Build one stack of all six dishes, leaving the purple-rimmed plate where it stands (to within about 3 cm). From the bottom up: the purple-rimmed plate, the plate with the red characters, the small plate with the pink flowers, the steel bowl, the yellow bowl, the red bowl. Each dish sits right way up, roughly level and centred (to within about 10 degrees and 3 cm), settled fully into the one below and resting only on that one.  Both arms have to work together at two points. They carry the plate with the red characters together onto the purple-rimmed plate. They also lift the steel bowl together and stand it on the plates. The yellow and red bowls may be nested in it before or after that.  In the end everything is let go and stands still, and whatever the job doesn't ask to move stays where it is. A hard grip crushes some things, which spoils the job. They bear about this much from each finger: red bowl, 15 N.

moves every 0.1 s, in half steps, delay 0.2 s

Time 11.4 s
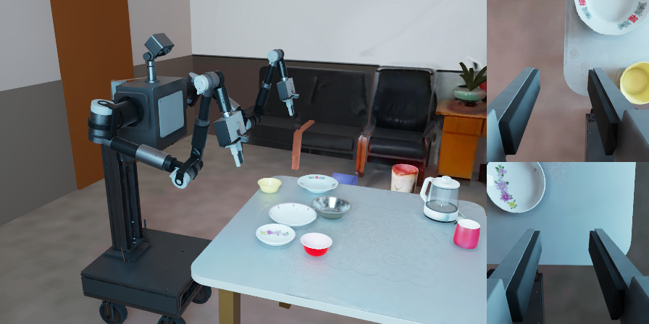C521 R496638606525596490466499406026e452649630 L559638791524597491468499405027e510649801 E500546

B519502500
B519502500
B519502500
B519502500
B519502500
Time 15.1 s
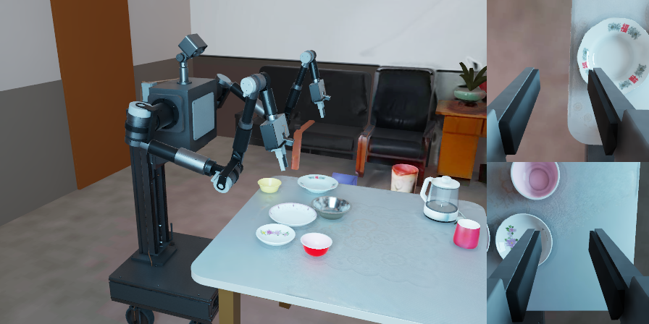C521 R534638597525596490466499406026e490649621 L597639781524597490466499406027e548650793 E500546

L534602488489522518500e493544547
L530618488484522522500e491548556
L521630489477522525500e487552561
L509634490471520527500e483552567
L499630492467514528500e479550568
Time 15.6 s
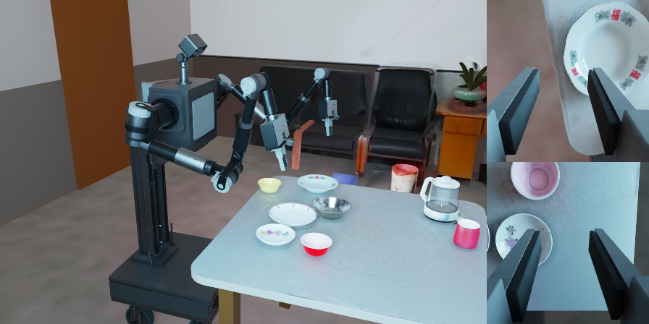C521 R534638597525596490466499406026e490648621 L605665776505597475449481416027e546661805 E500546

L494620496465506527500e477546569
L491608499464502525500e474542568
L489592504465498522500e474536561
L492570509468492519500e476530555
L495554510474490515500e479522545
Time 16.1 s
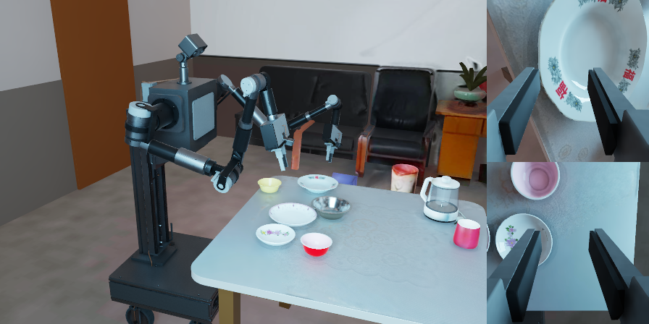C521 R534638597525596490466499406026e490648621 L605697773480581444450443435027e541673822 E500546

L497538510480492511500e484516533
L499520509490494508500e492508520
L499506504e498502507
hold
hold
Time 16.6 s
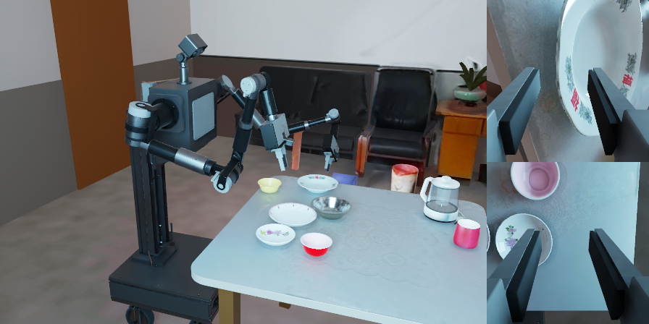C521 R534638597525596490466499406026e490648621 L604707775476567429461427444027e536679831 E500546

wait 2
R504502501e500502500
R516506505497502499500e497506505
R531514511492502496500e497514510
R544522519489502493500e494524513
R558530529490504491500e491528516
R570538540492504488500e489532518
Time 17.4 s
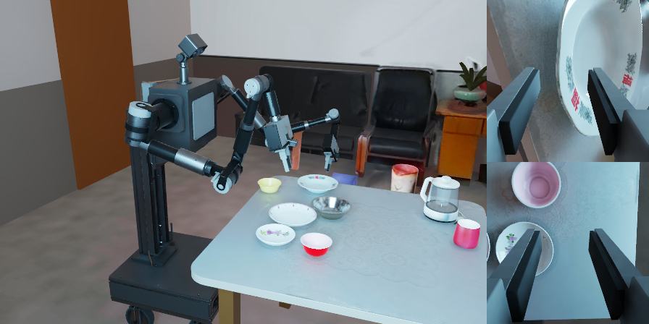C521 R539640598527595487465497406026e489651622 L604707775476566429462427444027e536679831 E500546

R578546556494502487500e486538522
R584554575495500485500e484540527
R587560595500500481500e480544528
R583570615506500481500e478546529
R579578634511498482500e476546529
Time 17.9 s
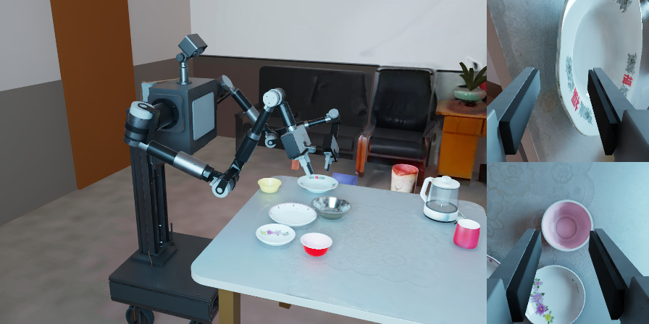C521 R561652614541589480461497408026e485661628 L604707775476566429462427444027e536679831 E500546

R568586652518496483500e474546530
R554590665525498485500e470544531
R538592675530498488500e470544531
R519592681535498492500e469542532
R502590681537500496500e468538530
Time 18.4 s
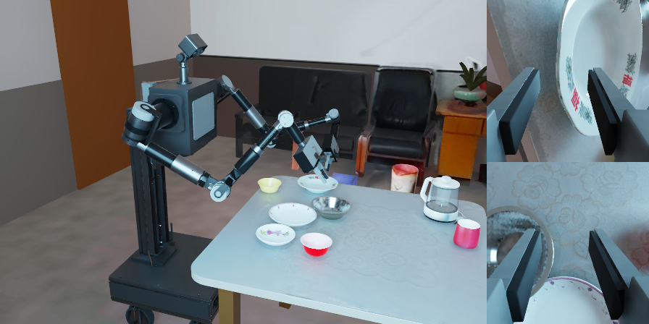C521 R581673654556582495463520409026e479673636 L604707775476566429462427444027e536679831 E500546

R488584675538500500500e469536527
R475578663539500504500e470532525
R468568648536502507500e472528522
R464560630532502508500e475524521
R464548611530502509500e477520518
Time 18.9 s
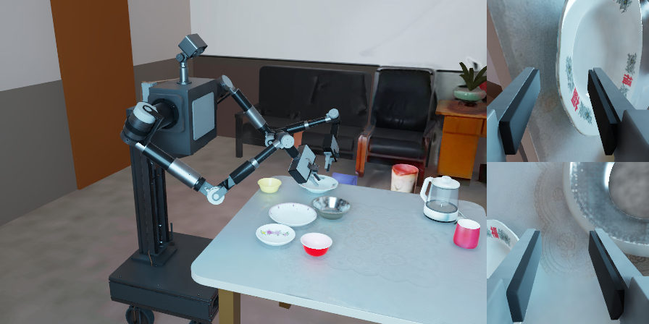C521 R581693697559577523464551422026e471683643 L604707775476566429462427444027e536679831 E500546

R466538587524504509500e482516515
R476526561517502507500e489510510
R486514534510500503500e494504506
R493504511e497502503
hold
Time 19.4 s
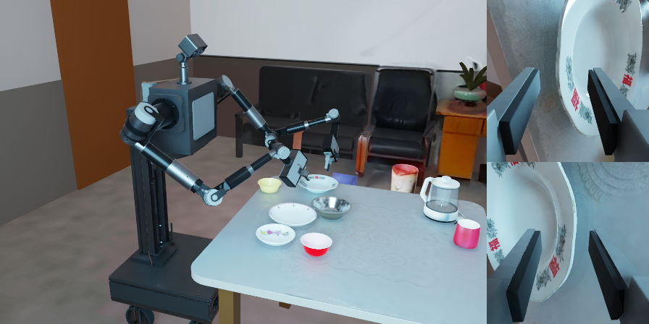C521 R573706726554573541457566438026e466688647 L604707775476566429462427444027e536679831 E500546

hold
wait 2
R504510505 L497508492
R508520510 L494516483
R508522512 L494520481
R508522512e510492492 L494520481
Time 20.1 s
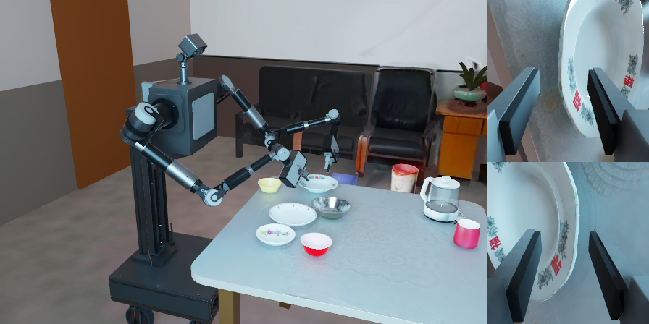C521 R573707727554573542457567440026e465688647 L604709774477566429462426444027e536679831 E500546

R504514505e512490485 L495510491
R508512504 L494510489
R513516508 L494516483
R515520512 L493518479
R515516512e515486499 L494516481
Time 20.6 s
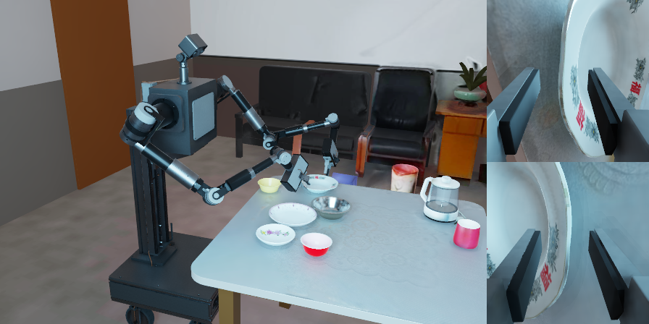C521 R575713730554573542457567440026e466687647 L603713770477566429462426444027e534681829 E500546

R509510508e516486490 L496510487
R507506502 L497506492
R502504499498500501495 L499502496499502498495
R500500500498500501495 L497500499499502498495
R501498502500500500492 L498500501500500500492
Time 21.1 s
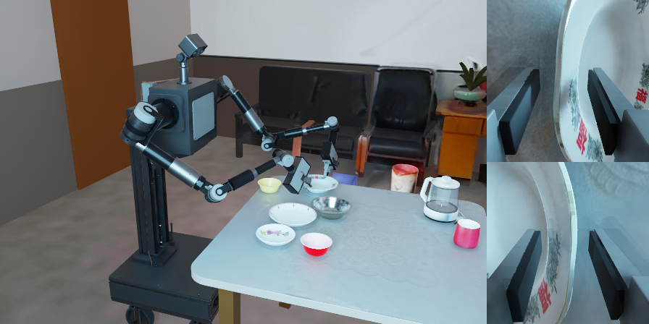C521 R577716732554573542457567439024e468686647 L602716767477566429462426444025e533683827 E500546

R500498500500500500492 L500500500501500502492
R500500500500500500492 L500500500500500500492
R500500500500500500493 L500498500500500500493
R500498500500500500495 L500500500500500500495
R500500500500500500495 L502500499500500500495
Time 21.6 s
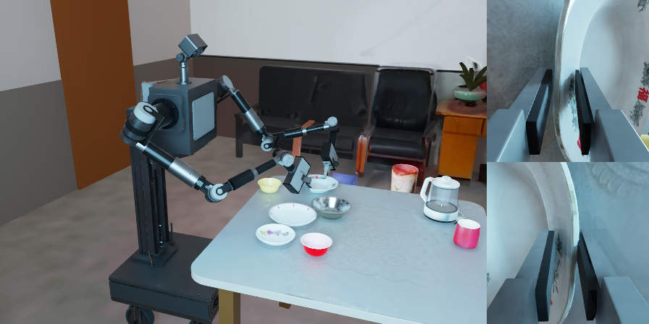C521 R577716732554573542457567439011e469685647 L602716767477566429461426444011e533683827 E500546

R500500500500500500495 L500498500500500500495
R500498500500500500506 L500498500500500500495
R500484500 L500484500500500500506
R500468500 L501468502
R489458474 L487458475
